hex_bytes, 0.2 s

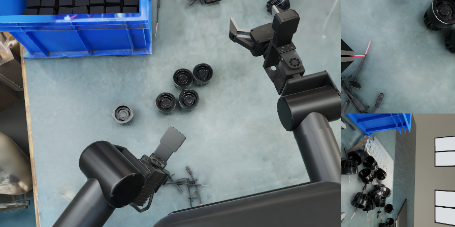R 203 748 458, -31 24 92, 95 0 32, 107. L -43 896 70, 7 97 21, 82 7 -57, 3. Camera 955, 0 97 24, 100 0 0

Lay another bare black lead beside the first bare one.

8008008008008008000007005E77EE895843534FFF
